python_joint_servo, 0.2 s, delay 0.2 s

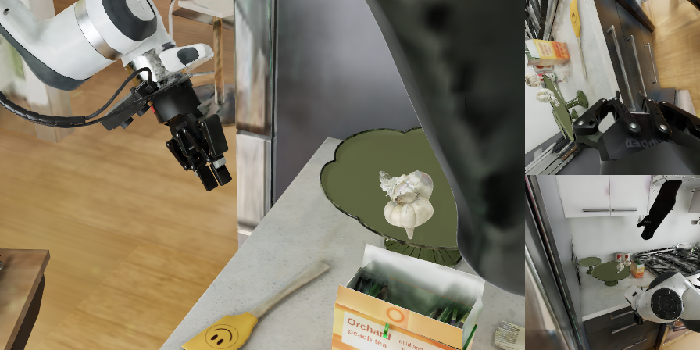R joints 9 1 28 -139 -57 134 36, 466 217 44, 46 -40 -79, -54 58 -61, 41. Camera 544 -652 585, -1 85 -52, 100 1 0
arm.servo_j([0.156, 0.010, 0.497, -2.419, -0.995, 2.332, 0.626])
arm.gripper.move(0.041)

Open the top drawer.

arm.servo_j([0.224, 0.225, 0.513, -2.375, -1.363, 2.152, 0.876])
arm.gripper.move(0.042)
